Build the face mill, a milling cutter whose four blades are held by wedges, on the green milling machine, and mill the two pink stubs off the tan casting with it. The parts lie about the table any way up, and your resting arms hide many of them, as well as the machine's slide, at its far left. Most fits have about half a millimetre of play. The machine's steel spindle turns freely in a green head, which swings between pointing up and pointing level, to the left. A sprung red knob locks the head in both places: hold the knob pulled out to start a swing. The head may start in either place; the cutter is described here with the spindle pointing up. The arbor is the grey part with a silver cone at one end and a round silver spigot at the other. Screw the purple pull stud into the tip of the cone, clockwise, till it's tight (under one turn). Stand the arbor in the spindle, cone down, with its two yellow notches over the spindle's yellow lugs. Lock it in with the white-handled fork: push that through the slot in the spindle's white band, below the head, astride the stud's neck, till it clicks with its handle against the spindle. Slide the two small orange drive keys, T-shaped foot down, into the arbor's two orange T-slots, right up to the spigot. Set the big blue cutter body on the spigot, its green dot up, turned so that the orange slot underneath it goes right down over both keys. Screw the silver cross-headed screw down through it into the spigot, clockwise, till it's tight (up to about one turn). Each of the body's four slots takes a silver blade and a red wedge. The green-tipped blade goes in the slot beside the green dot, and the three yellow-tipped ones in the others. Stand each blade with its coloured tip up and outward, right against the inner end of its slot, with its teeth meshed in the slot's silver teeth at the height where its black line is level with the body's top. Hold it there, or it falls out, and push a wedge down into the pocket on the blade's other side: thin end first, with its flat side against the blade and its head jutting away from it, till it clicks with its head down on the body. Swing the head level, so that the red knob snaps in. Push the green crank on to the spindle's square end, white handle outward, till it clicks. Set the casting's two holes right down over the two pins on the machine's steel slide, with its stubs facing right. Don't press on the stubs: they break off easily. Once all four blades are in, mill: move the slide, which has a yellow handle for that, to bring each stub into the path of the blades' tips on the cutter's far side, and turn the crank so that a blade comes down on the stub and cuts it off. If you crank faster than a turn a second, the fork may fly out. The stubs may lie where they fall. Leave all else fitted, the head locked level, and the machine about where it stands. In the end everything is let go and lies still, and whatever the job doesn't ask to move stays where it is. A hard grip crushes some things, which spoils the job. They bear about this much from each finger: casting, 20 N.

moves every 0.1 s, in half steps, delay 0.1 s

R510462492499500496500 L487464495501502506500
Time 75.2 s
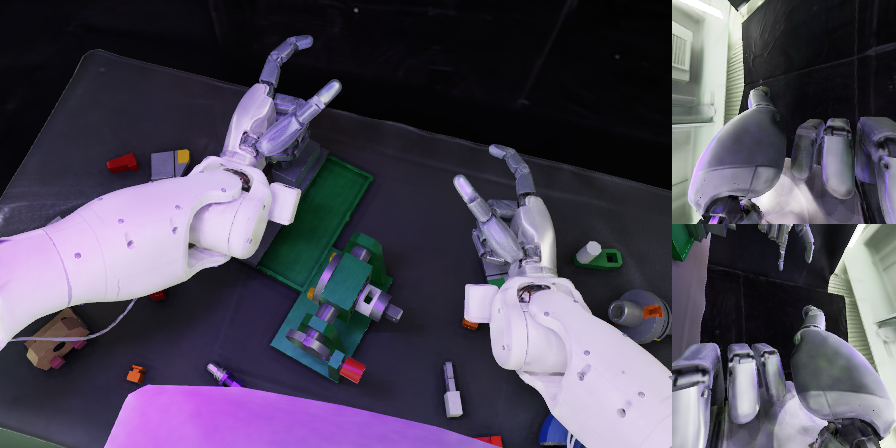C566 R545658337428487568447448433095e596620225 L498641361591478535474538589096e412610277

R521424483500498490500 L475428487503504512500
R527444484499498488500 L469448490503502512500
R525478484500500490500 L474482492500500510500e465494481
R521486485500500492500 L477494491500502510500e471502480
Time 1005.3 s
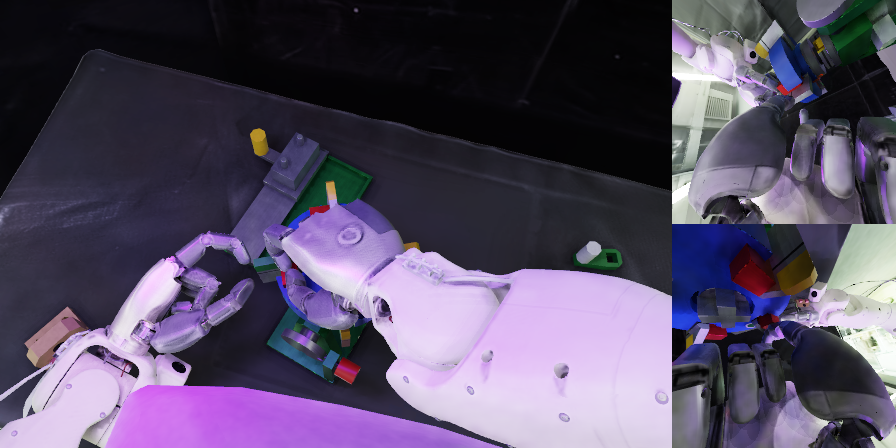C566 R488639298455589510521521405000e569547247 L475648300599497515485505599019e394634204

R503508495
R503510495
R503508495
R505508495
R505508495
R503508495
R503494497498500500500
R502476502
R500482502
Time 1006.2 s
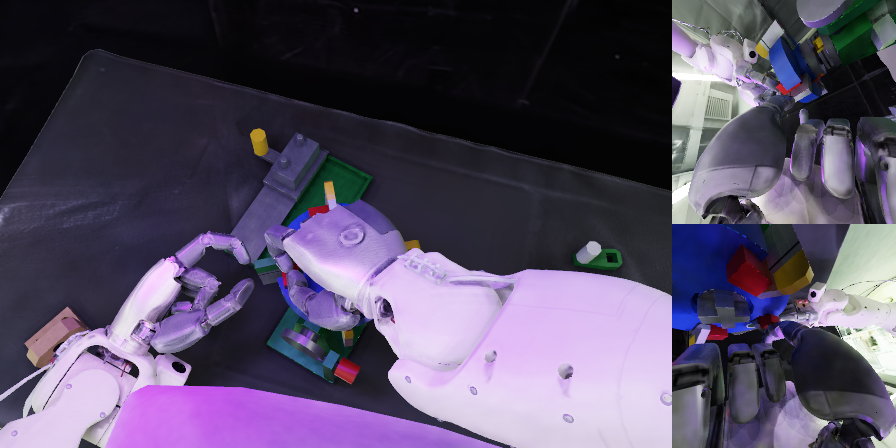C566 R488638297456589509521520404000e570547246 L475648300599497515485505599019e394634204

R500494502
hold
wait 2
R500498498500500498500
hold
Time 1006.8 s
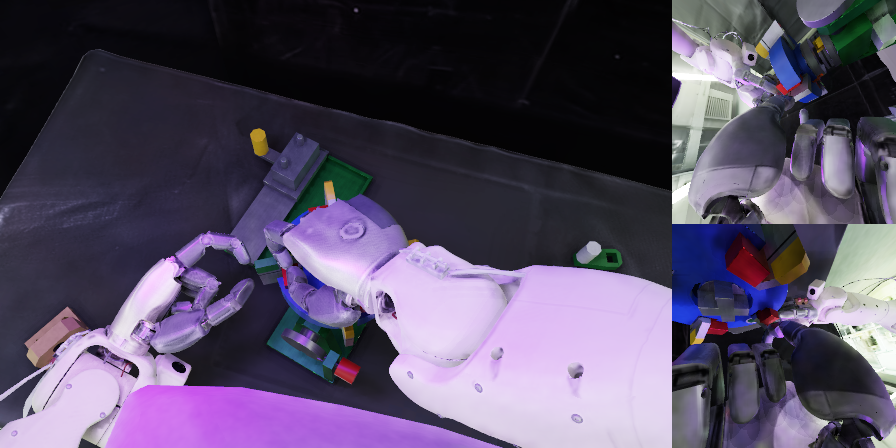C566 R488637297456589509521520404000e570546245 L475648300599497515485505599019e394634204

hold
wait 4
R500504500
R500506500
R500504500
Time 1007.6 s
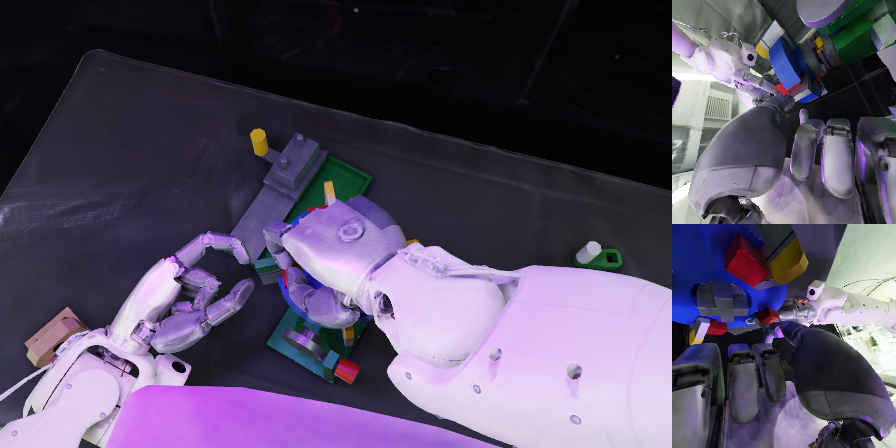C566 R488637297456589509521520404000e570546245 L475648300599497515485505599019e394634204

R500506502
R502508502
R502506500
R500504500
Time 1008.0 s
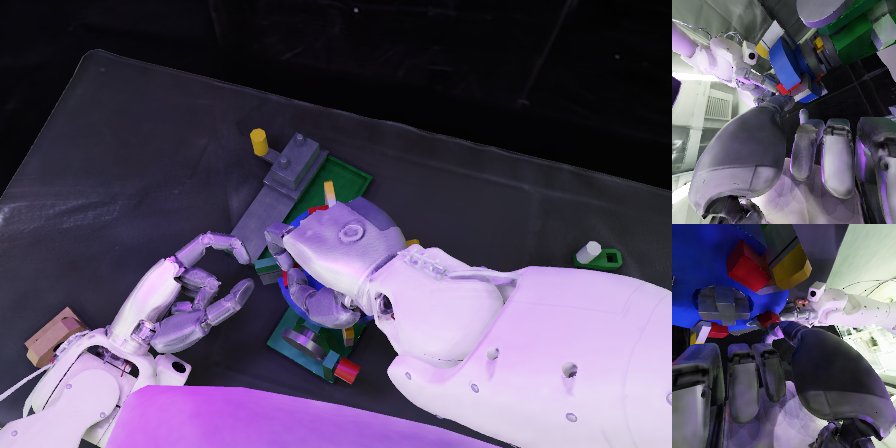C566 R488638297456590509521520404000e570546246 L475648300599497515485505599019e394634204

R500506500
R500506500
R500506500
R500508500
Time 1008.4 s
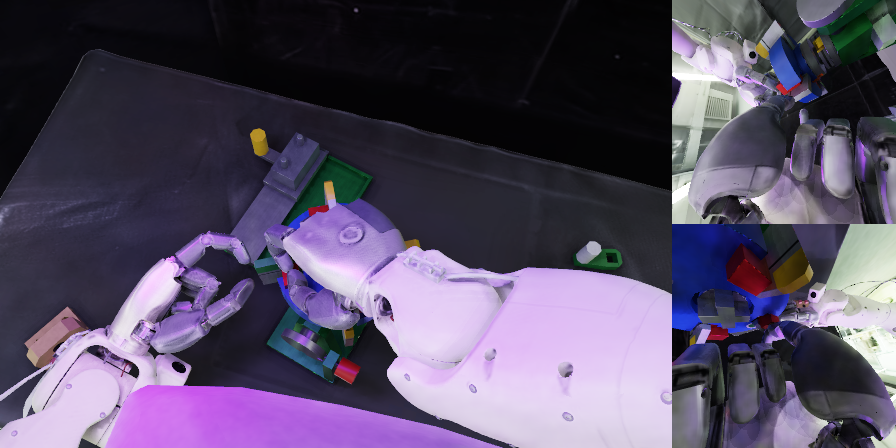C566 R488639297456589509521520404000e569547246 L475648300599497515485505599019e394634204

R500500500
R500500500
hold
hold
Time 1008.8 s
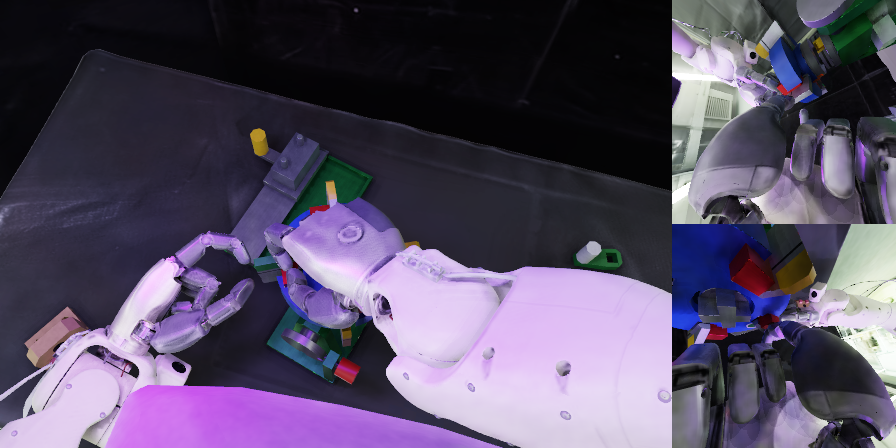C566 R488639298456589509521520404000e569547246 L475648300599497515485505599019e394634204

hold
R502504498
R501506496
R503508495
R503508493
R503508495
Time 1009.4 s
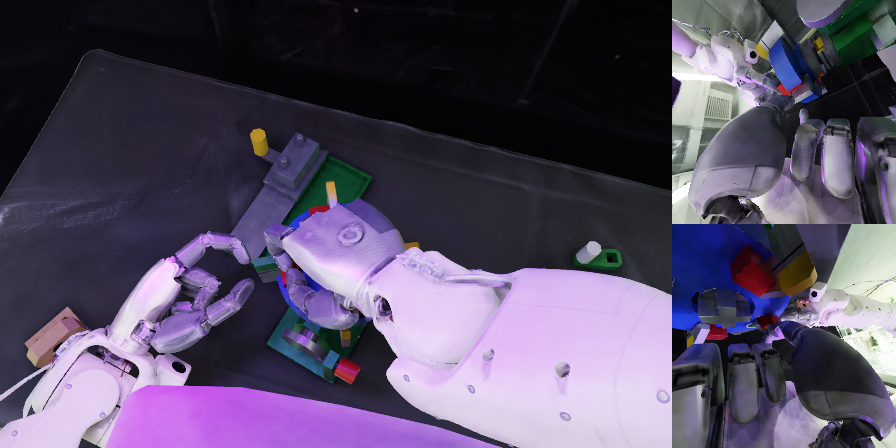C566 R488639298456589510521521404000e569547247 L475648300599497515485505599019e394634204

R503508495
R503508495
R503506495
R503506495
R503508495
R503508497
R503506497
R503510495
R505512493
R505512493
R505510493
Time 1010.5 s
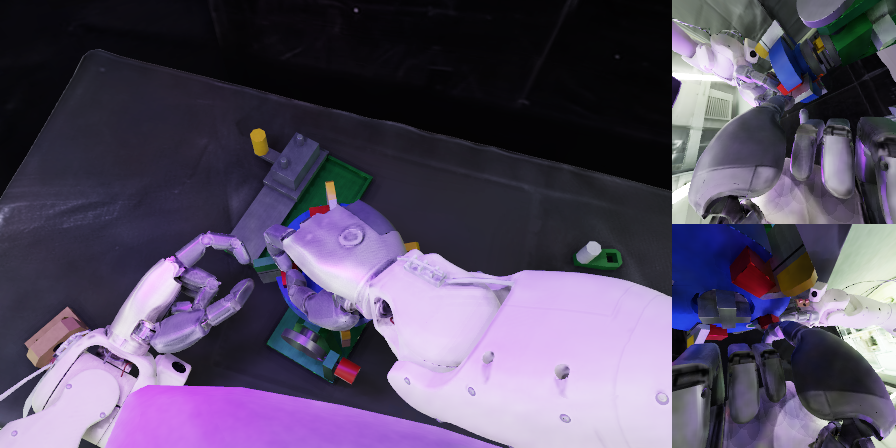C566 R488639297455589510521522405000e569547247 L475648300599497515485505599019e394634204

R505510493
R505510495
R505510495
R505510493
R505510493
R505510495
R505510495
R503492497
R502476502
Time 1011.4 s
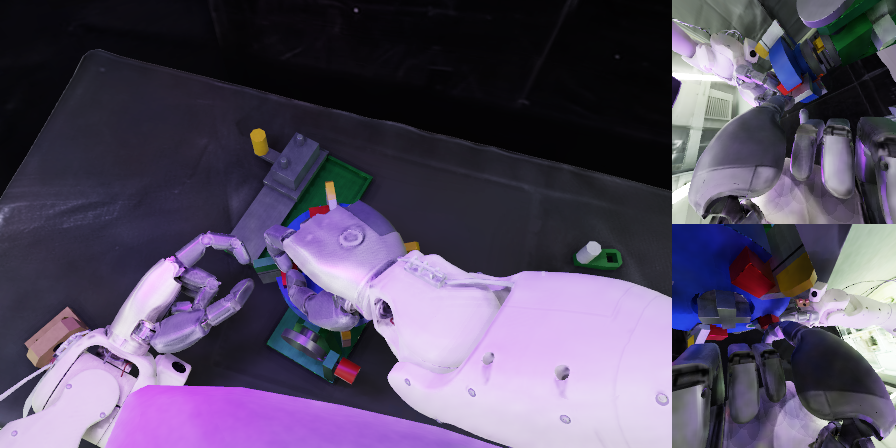C566 R488639297456589510521521404000e569547247 L475648300599497515485505599019e394634204

R501480504
R500492502
hold
hold
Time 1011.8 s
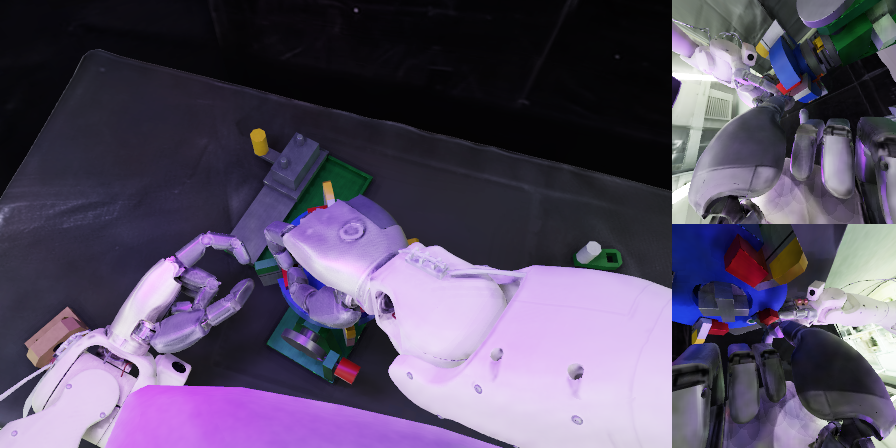C566 R489637297456590509521519404000e570546245 L475648300599497515485505599019e394634204

hold
L505500497503498503500
L509498494503496505500
L509498494503496505500
L507498496503498505500
L506498499
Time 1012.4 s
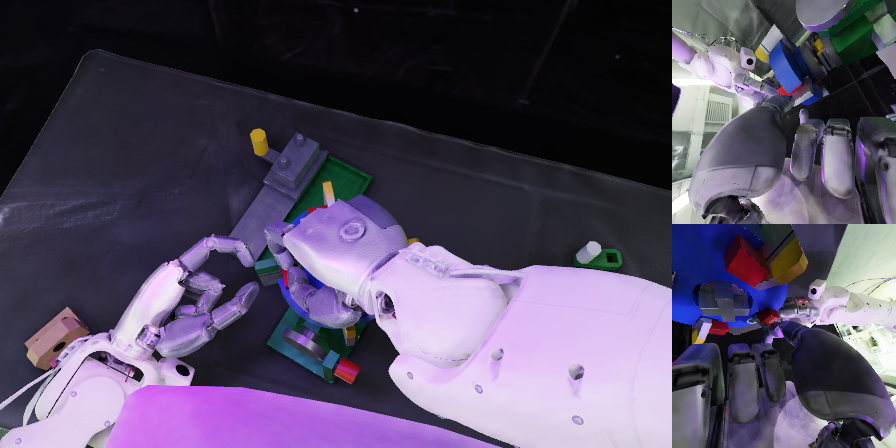C566 R489637297456590509521520404000e570546245 L477647299598500517483502598019e394634203

L506500501
L509500502
L507500503
L507500503
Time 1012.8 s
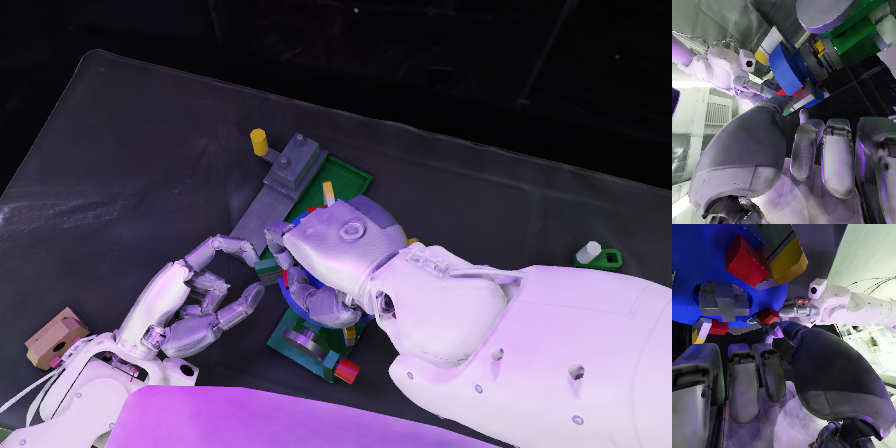C566 R489636297456590509521520404000e570546245 L478647299598501517483501598019e394635204

L507500503
L507500503
L507502503
L504502501
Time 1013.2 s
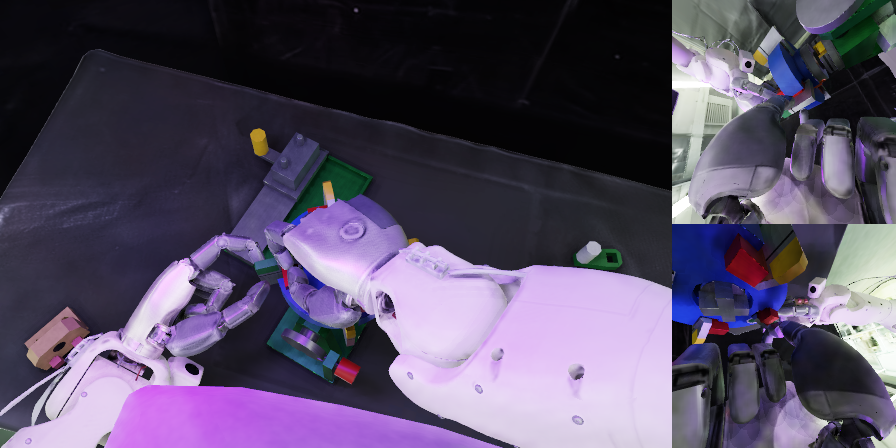C566 R489636297456590509521520404000e570546245 L480647299598501517483501598019e395636204

L504500501
L507500503
L507500503
L504500501
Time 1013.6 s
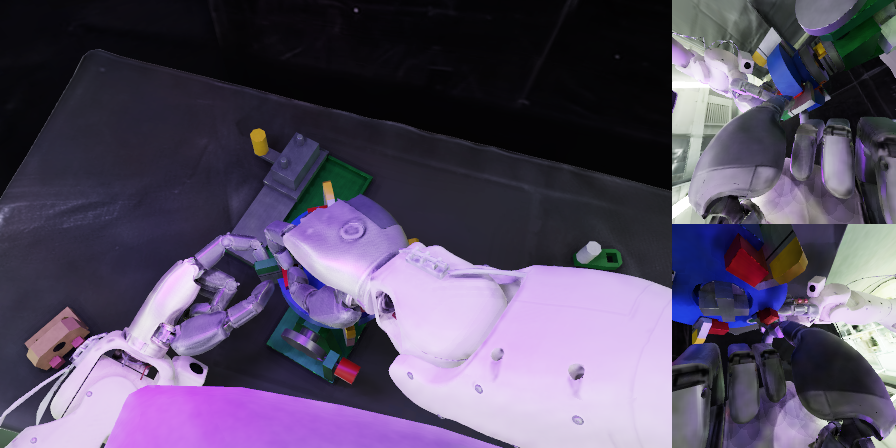C566 R489636297456590509521520404000e570546245 L481647300598501517483501598019e396636205

L502500502500500500480
L500500502500500500480
hold
hold
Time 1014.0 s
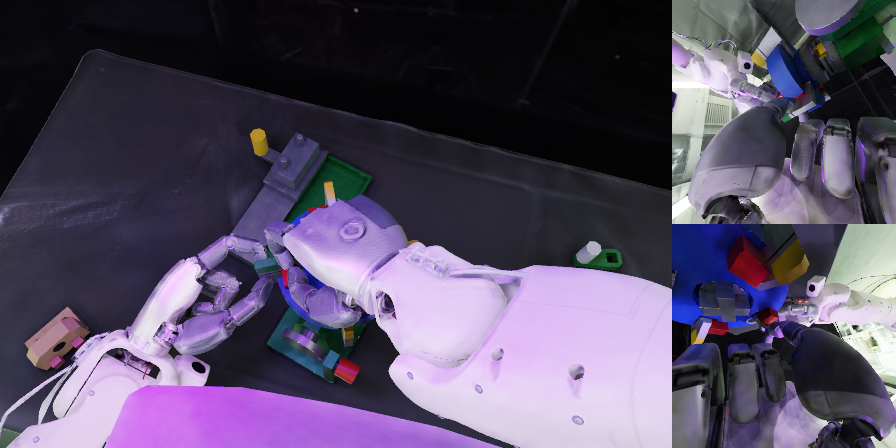C566 R489636297456590509521520404000e570546245 L481647300598501517483501598007e396636205

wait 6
L500498500
hold
hold
L502498500
L502496500
L502496500
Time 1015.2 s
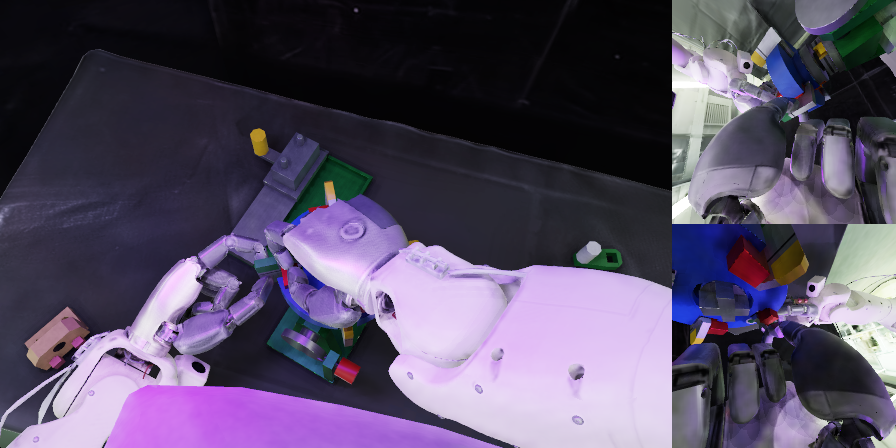C566 R489636297456590509521520404000e570546245 L481647300598501517483502598007e396636205

L502496500
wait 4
R500500500506500507500 L500496500
R500498502513500513500
R502500502515502513500
